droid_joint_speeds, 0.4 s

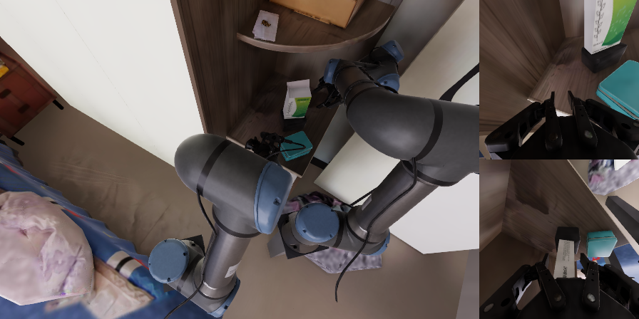R joints -115 -106 -106 -65 125 65, 481 -430 831, 15 56 -82, -99 10 -12, 69. L joints -134 -119 -136 31 118 -5, 386 -161 757, 78 -11 -61, -33 -91 -26, 30. Camera -78 36 1648, 41 -10 -91, -24 -97 0

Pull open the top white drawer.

[0.05, 0.59, -0.39, 0.46, -0.29, -0.14, 0.22, -0.01, -0.70, -0.24, 1.49, -0.09, 1.38, 0.66]
